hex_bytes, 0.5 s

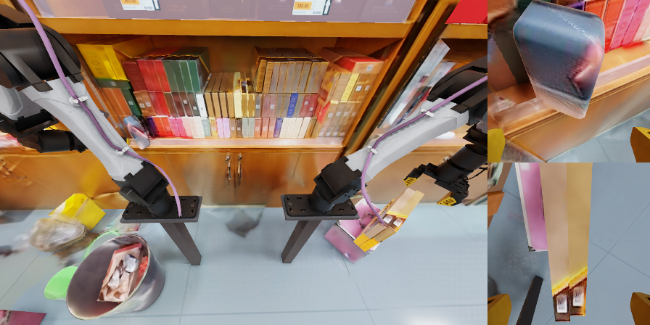R 639 450 333, 1 100 0, 57 0 -82, 79. L -451 338 478, 36 49 80, 92 -2 -40, 84. Camera 928, 1 69 73, 100 -1 0

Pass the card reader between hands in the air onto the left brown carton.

80080080080080080023E82780084C80C80880F145
